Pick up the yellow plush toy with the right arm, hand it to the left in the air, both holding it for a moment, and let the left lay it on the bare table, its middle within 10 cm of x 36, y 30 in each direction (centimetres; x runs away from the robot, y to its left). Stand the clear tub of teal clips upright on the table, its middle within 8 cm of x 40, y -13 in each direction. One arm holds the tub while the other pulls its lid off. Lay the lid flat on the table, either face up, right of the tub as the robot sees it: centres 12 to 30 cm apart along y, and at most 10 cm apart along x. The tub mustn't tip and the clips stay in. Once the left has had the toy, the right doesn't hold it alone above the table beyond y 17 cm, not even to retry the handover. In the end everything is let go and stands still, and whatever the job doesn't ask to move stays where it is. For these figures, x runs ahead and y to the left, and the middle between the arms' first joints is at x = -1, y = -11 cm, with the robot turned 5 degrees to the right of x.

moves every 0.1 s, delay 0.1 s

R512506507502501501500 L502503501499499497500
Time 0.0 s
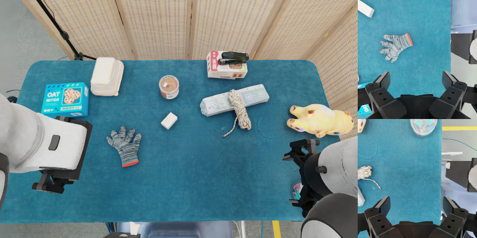C569 R566615257501600499496499400085e558531139 L443612268497600502491502400085e433531148

R524512513504501501500 L504506502497498495500
R533518517505501501500 L504509503496497493500
R530517516505501501500 L505508505496497494500
R528514516505501501500 L505507505497497494500
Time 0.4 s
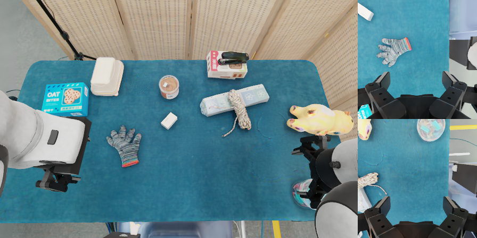C569 R575620262499600505494505400085e558530143 L444615268504600499494499400085e433530151

R529514515505501501500 L505507504497497494500
R530516516505501501500 L505508503497497493500
R529516517505501501500 L505507504497498493500
R529515516505501501500 L505507504497498493500
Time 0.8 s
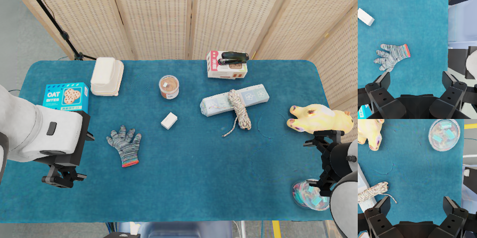C569 R587626269498599513492513401085e560527150 L446618269513599495498495400085e432528156

R529514516505501501500 L505507504497497494500
R529514517505501501500 L505508504497497494500
R529515517505501501500 L505507504497498494500
R529515517505501502500 L505507504496498493500
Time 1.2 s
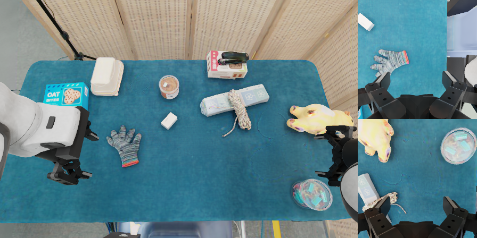C569 R599632275497598520491520402085e564525160 L448621271522597491502491400085e431527161

R528515517505501502500 L505507504496497493500
R528514518505501502500 L505507504497497493500
R528515518505501501500 L505507504497497494500
R528515518505501502500 L504507504497497494500
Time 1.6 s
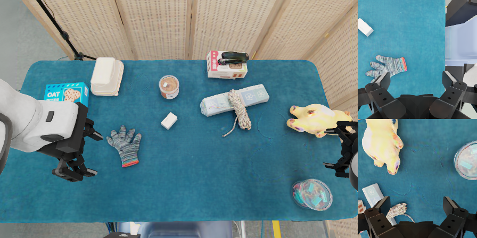C569 R611638282496596527488526404085e568523172 L450624272532594488505485401085e430525166

R528515517505501502500 L505507504497498494500
R528514518505501502500 L505507504497498493500
R529514518505501501500 L505507504497497493500
R528515518505501501500 L504507504496497494500
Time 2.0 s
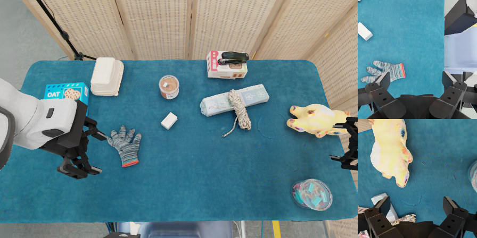C569 R623644288494594534486533407085e571524186 L452627273541590485508481402085e430524171

R529515517506501501500 L505507504497498494500
R529515518506501501500 L506507504497498493500
R529514517505501502500 L505507504497497493500
R529514518505501502500 L504507504496497494500
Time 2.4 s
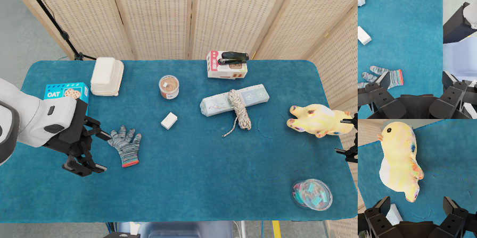C569 R635650295494591541483539410085e573528201 L453630274549585483510475404085e430523177

R529514518506501502500 L504506504496497494500
R526513516505501501500 L504506504497498494500
R517509511503500501500 L502505503499499496500
R513506510503500501500 L503503502499499497500
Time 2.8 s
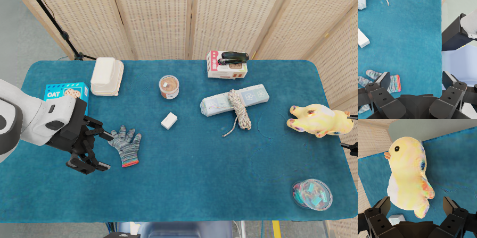C569 R646656301493588547481545413085e576534213 L455633275556580481511470405085e430523183

R512505509503500501500 L503502502498498497500
R515508508503501500500 L502504502498498496500
R512507507 L502504502499499497500
R507504506502500501500 L502502502
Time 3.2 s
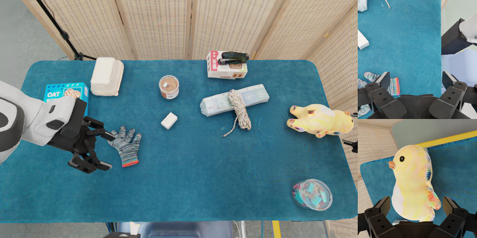C569 R651658304493586550480548414085e579537218 L455634276560578481512468406085e430523185

R507503505 L502501502499500498500
R507503504 L501501502
R507504504501500500500 L501502502
R505504505 L501502502499499499500
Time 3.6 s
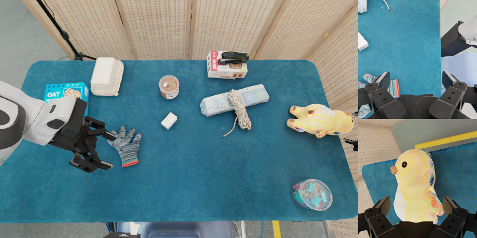C569 R654659305492586551480549415085e581539220 L456635276562576481512467406085e430523187

R506503504502500500500 L502501501
R504502502
R502501502
hold
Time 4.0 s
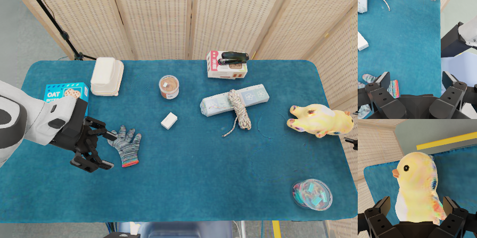C569 R655660306492585552480550416085e582540221 L456635276562576481512466407085e430523188

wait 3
R499507504
R498513508500501500500
R498524514
R499530517499502500500
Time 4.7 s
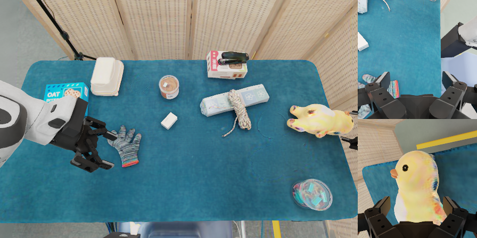C569 R655664308492585552479550416085e582542224 L456635276563576481512466407085e430523188

R500520512
R501513508
R500508509
R499513509
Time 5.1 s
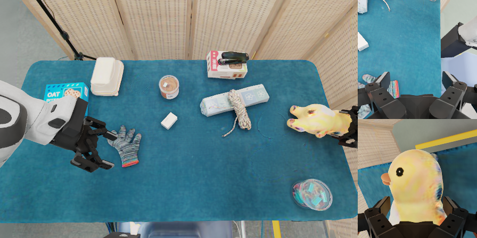C569 R654672313492585552478549416085e584548230 L456635276563576481512466407085e430523188

R499516508
R500509506
R499508503
R499507503
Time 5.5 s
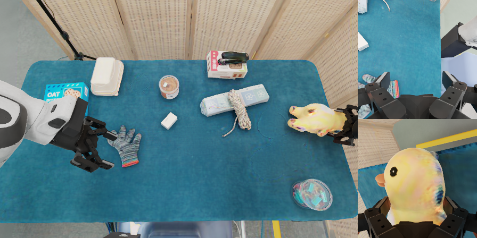C569 R654676316493585552477549416085e585551232 L456635276563576481512466407085e430523188

R499507502
R498506501
R498506500
R498506500
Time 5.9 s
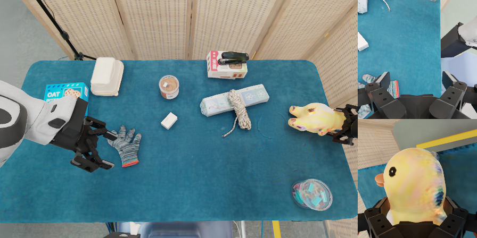C569 R654677317493585552477550416085e585552233 L456635276563576481512466407085e430523188

R498506500
R498505499500500500460
R498505499500500500460
R498506499499500500460
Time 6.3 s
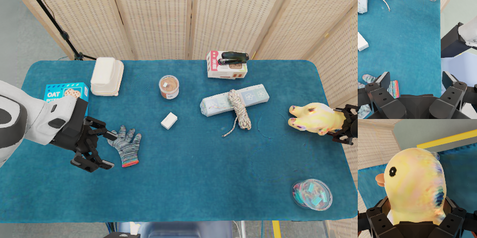C569 R654677317493585553477550417081e585552233 L456635276563576481512466407085e430523188

R497506499499500500460
R497506499499500500460
R497506499499499500460
R497506499
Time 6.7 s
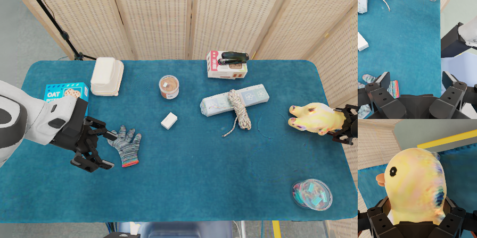C569 R654677317493584553477550417081e585552233 L456635276563576481512466407085e430523188

R497506499
R497506498
R497506498
R496498498
R495489498
R492473497498499500490
R492459497
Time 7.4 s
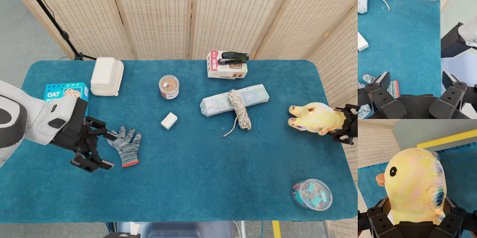C569 R653674317493585552478550416081e584550231 L456635276563576481512466407085e430523188

R483457495498498500490
R474465492497497501490
R466483490497497500490
R464492491498498499490
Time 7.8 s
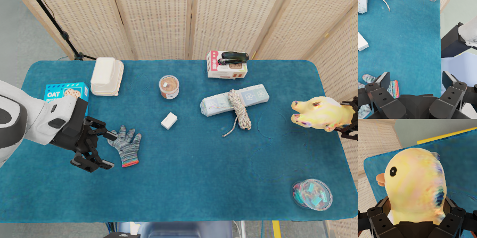C569 R646659316490586550481548414080e579541223 L456635276563576481512466407085e430523188

R468499491498499499490
R468498492498498500490
R468495493
R469496491498498500490
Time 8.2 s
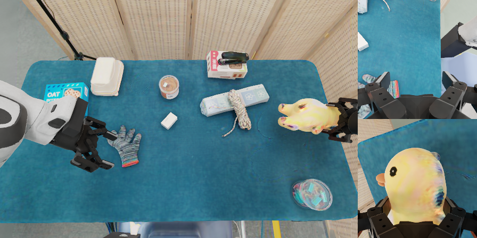C569 R632658313489587548484546413080e574536217 L456635276563576481512466407085e430523188

R467498491498498499490
R466497492498498500490
R468497492499498500490
R468497491498498499490
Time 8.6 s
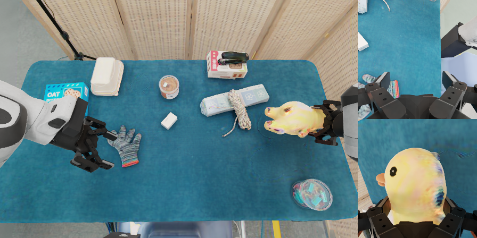C569 R618657310487588546487544411080e570532212 L456635276563576481512466407085e430523188

R468497492498498499490
R467497492
R468497492499498500490
R469497491
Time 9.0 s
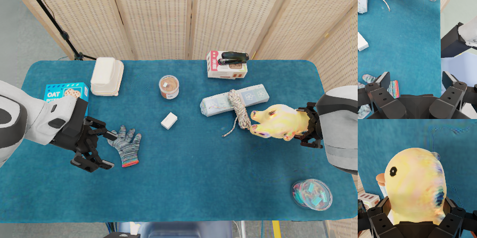C569 R604656307486589543490542410080e567529206 L456635276563576481512466407085e430523188

R468498492498498500490
R467497492
R467497492498498499490
R469497492
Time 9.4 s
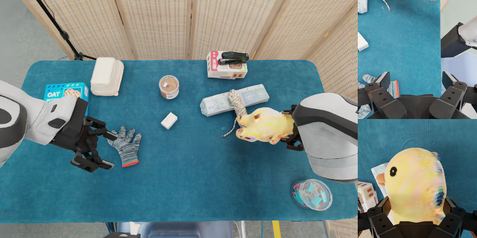C569 R591656304485590541492540409080e565527201 L456635276563576481512466407085e430523188

R468497492499498500490
R468497492499497500490
R469497492
R468497492498499499490
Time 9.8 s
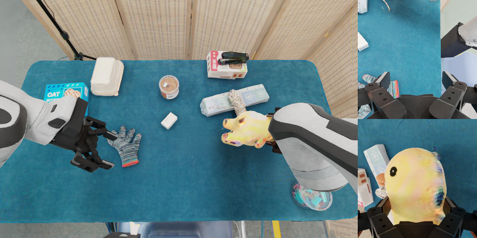C569 R577655301483591539496539408080e563526196 L456635276563576481512466407085e430523188

R467498492498498499490
R468498493
R469497493499498500490
R468498492
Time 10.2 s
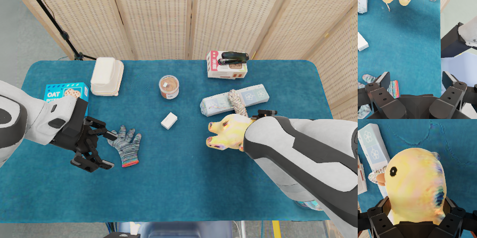C569 R563655299483592536498536407080e561525193 L456635276563576481512466407085e430523188

R469497493499498500490
R468497492499498499490
R467497492498498499490
R468497493499498500490
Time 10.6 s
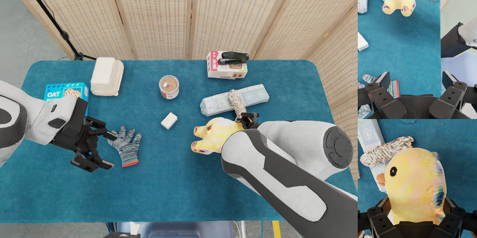C569 R550654296482593533501534406080e559524190 L456635276563576481512466407085e430523188

R468497493499498500490
R469498492499498500490
R469497492
R468497493499498500490
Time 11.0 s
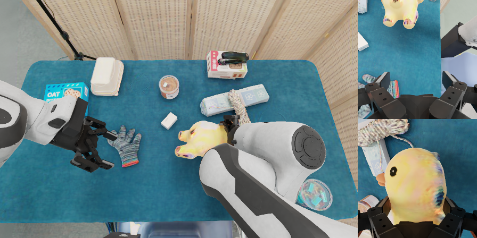C569 R536654293481593531504532405080e558524188 L456635276563576481512466407085e430523188

R468497493
R468498493499498500490
R468497493499497500490
R469498494
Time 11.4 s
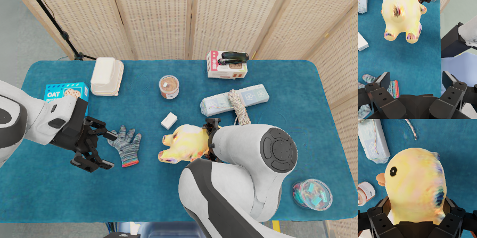C569 R522653289479594529508531405080e556524187 L456635276563576481512466407085e430523188

R470498495499498499490
R481499497
R487499498
R488498498499500500490
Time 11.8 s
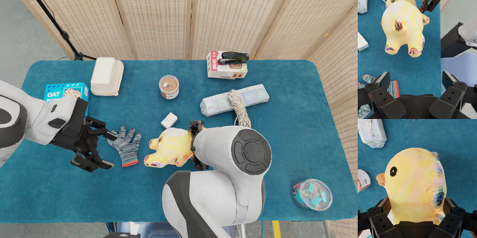C569 R512652287479594527510530405080e554524188 L456635276563576481512466407085e430523188

R484499497
R487499498499499500490
R491499499
R492499499
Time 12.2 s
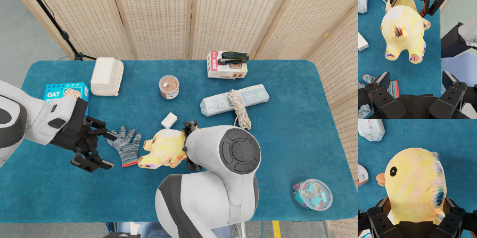C569 R507652286479594526511528405080e553524188 L456635276563576481512466407085e430523188

R492499499
R492500499500499500490
R492499499
R493499499
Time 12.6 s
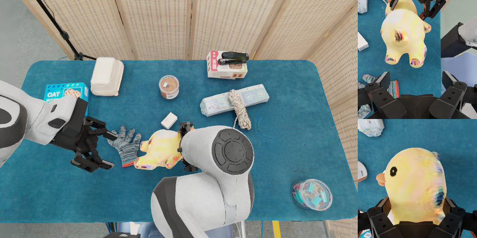C569 R504652286479594525512528405080e553524188 L456635276563576481512466407085e430523188

R497499499
hold
hold
hold
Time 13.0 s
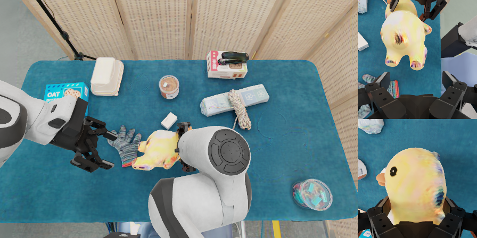C569 R503652286479594525512528405080e552524188 L456635276563576481512466407085e430523188

L510511497499500501479
L520521493498499502479
L519520494498499502483
L517516496499499502493
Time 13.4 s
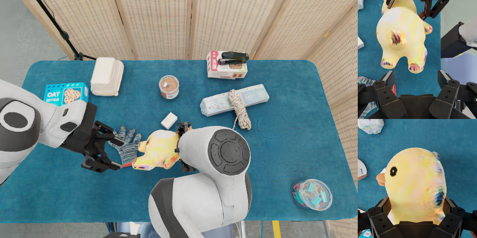C569 R503652286479594525512528405080e552524188 L461640274562576479513464408067e431523190

L514512497499499502500
L517516495499499503500
L511512497
L506507499
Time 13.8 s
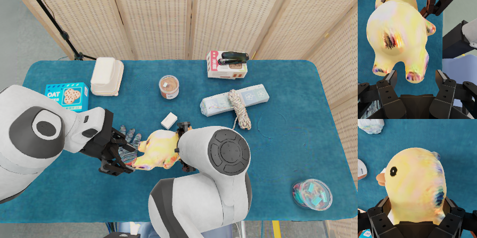C569 R503652286479594525512528405080e552524188 L468646273559577478515463408063e433523192

L505507498
L508510497
L506509498
L505505499
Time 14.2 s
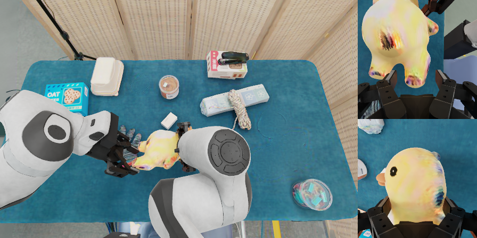C569 R503652286479594525512528405080e552524188 L470649272559577478515463408063e433523194

L504504499
L505506498
L504506499
L503504499
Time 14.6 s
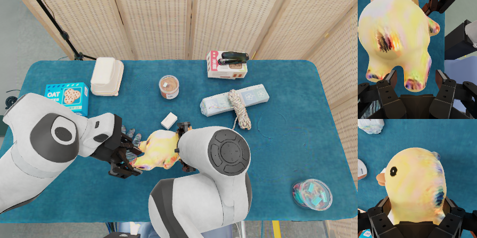C569 R503652286479594525512528405080e552524188 L472651271559577478515463408063e434524195

L502503499
L502503499500500500460
L501502499500500500460
L501501500500500500460
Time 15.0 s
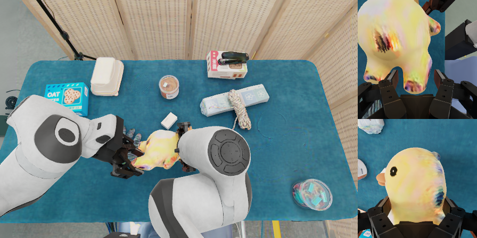C569 R503652286479594525512528405080e552524188 L472652271560577478515463408054e434524196

L500500501500500500460
L500500500500500500460
L500500500500500500462
L500500500500500500462
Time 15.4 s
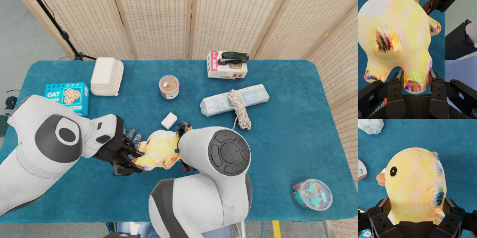C569 R503652285479594525512528405080e552524188 L472652271560577478515463408038e434524196

L500500500500500500462
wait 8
R499500500500500500514
R499500500500500500506
R500500500500500500506
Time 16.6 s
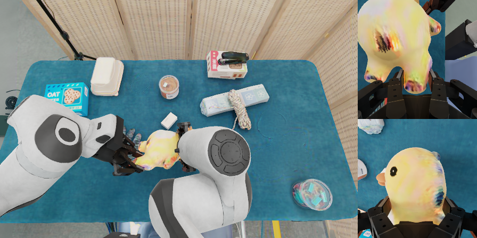C569 R503652286479594525512528405082e552524188 L472652271560577478515463408038e434524196

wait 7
R501499500
R501497499
R504485496
R506474494
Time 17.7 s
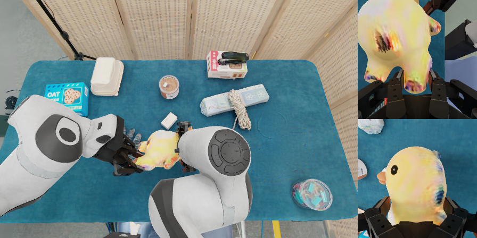C569 R503651285479594525512528405085e553524186 L472652271560577478515463408038e434524196

R511467490
R515470487498501500500
R518473487498502499500
R511482492
